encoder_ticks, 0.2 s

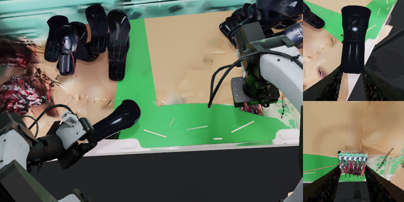R joints 13 104 67 -54 3 7, 301 -167 39, -1 -6 -100, 11 -99 6, 54. L joints 42 79 32 -48 42 98, 194 249 48, 38 -56 -73, -82 -57 1, 44. Camera -5 4 850, 35 10 -93, 4 -100 -9
2201,3230,2809,1430,2083,2124,54,2521,2945,2409,1496,2528,3162,44

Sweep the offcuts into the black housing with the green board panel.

2241,3163,2747,1545,2134,2075,14,2410,2807,2347,1509,2524,3030,0
